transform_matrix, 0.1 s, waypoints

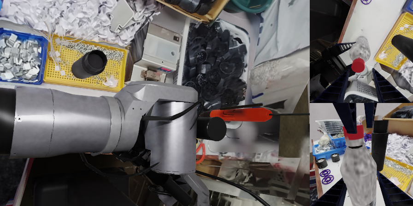R 289 16 123, 70 71 -8, 71 -70 0, 61. L 286 13 221, -1 0 -100, 94 34 0, 51. Camera 302 201 803, 5 -43 -90, -2 -90 43
right matrix: 0.058 0.711 0.700 0.289 0.058 -0.703 0.709 0.016 0.997 0.000 -0.082 0.123; gripper: 0.061
left matrix: -0.344 0.939 -0.006 0.286 0.939 0.344 0.005 0.013 0.007 -0.004 -1.000 0.221; gripper: 0.051

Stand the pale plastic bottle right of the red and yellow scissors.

right matrix: 0.065 0.705 0.706 0.291 0.064 -0.709 0.702 0.015 0.996 0.000 -0.091 0.122; gripper: 0.020
left matrix: -0.344 0.939 -0.005 0.287 0.939 0.344 0.009 0.014 0.010 -0.002 -1.000 0.218; gripper: 0.052
